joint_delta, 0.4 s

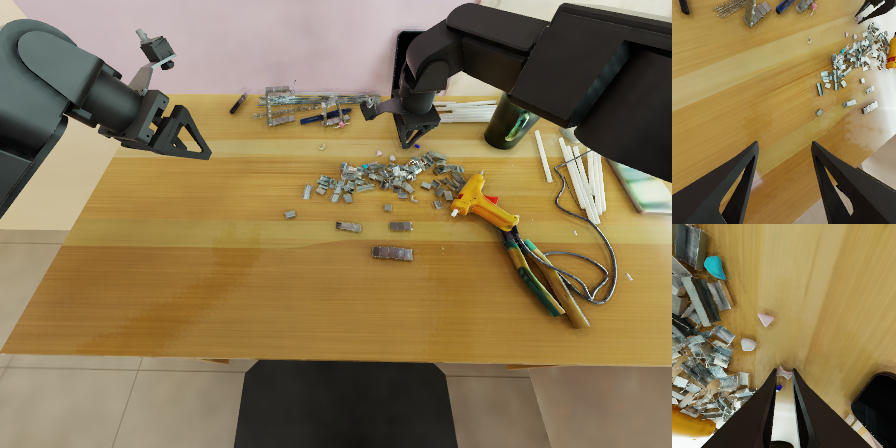R joints -74 14 85 -42 -51 68 61, 671 -122 14, 1 -1 -100, 99 15 1, 18. L joints 36 -51 -29 111 77 16 -88, 522 248 132, 20 -41 -89, -43 -85 29, 60. Torso joints 120. Base. Camera 220 26 431, 50 0 -86, 0 -100 0

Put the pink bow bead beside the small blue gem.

R503491497502500500500497 B500500500
